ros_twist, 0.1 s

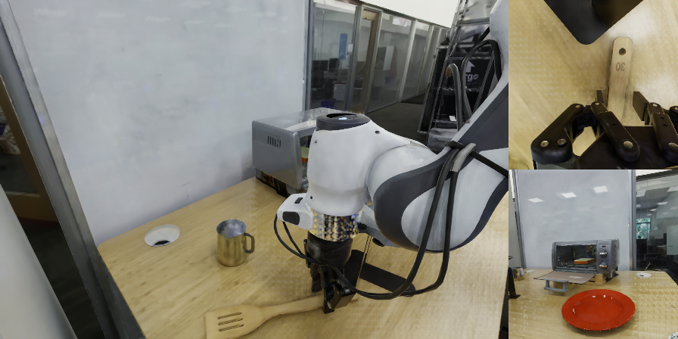R 475 249 19, -2 -2 -100, -90 43 1, 45. Camera 299 564 444, 70 -58 -41, -64 -77 -1

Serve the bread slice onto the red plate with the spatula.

twist: {linear: {x: 0.000, y: 0.000, z: 0.000}, angular: {x: 0.00, y: 0.00, z: 0.00}}
gripper: {position: 0.045}
